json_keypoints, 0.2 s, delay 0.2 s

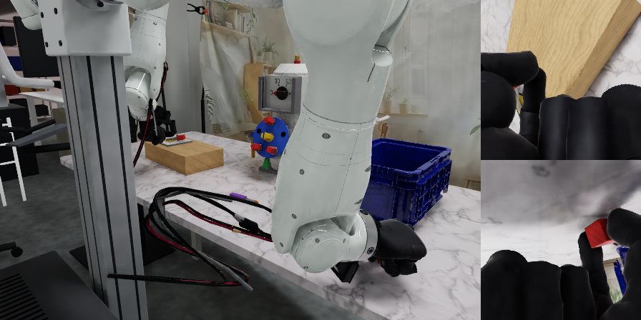R 299 -480 19, 59 41 -69, -57 82 0, 15, tips -10 -145 193, -1 -159 184, -30 -138 94, -13 -136 83, 2 -128 80. L 382 279 136, 96 -19 -21, -8 51 -86, 0, tips -16 164 175, -13 155 169, -29 139 86, -18 136 76, 1 130 70. Camera -291 -662 371, 70 65 -29, 68 -73 0
{"right": {"points": [228.0, -530.1, 102.0, 308.6, -494.7, 18.7, 288.6, -466.2, 18.7], "thumb": [-10.0, -144.8, 193.5], "index": [-0.9, -158.9, 184.5], "middle": [-29.8, -137.6, 94.4], "ring": [-13.3, -136.4, 82.5], "little": [1.8, -128.4, 80.1]}, "left": {"points": [266.9, 302.4, 161.1, 381.1, 284.3, 127.3, 382.8, 274.1, 144.4], "thumb": [-16.3, 164.2, 174.5], "index": [-13.2, 155.4, 168.8], "middle": [-29.0, 139.0, 85.6], "ring": [-17.9, 136.0, 75.8], "little": [0.9, 130.2, 69.6]}}

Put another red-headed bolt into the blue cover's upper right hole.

{"right": {"points": [227.9, -528.6, 113.1, 303.9, -486.8, 29.5, 292.4, -470.5, 29.6], "index": [-0.9, -159.0, 184.5]}, "left": {"points": [268.7, 300.6, 155.1, 385.2, 292.9, 122.8, 387.7, 278.1, 152.4], "thumb": [-20.2, 162.5, 176.2], "index": [-14.0, 157.7, 170.7]}}
